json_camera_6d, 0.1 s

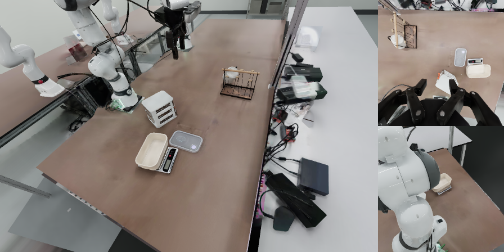R -44 -335 693, 9 60 80, -35 77 -53, 63. Camera 744, -10 -64 -76
{"arm": {"position": [-0.044, -0.335, 0.693], "rotation": [0.932, 0.233, -0.277, -0.351, 0.768, -0.535], "gripper": 0.063}}

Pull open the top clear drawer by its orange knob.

{"arm": {"position": [-0.044, -0.334, 0.703], "rotation": [0.909, 0.261, -0.325, -0.403, 0.749, -0.526], "gripper": 0.058}}
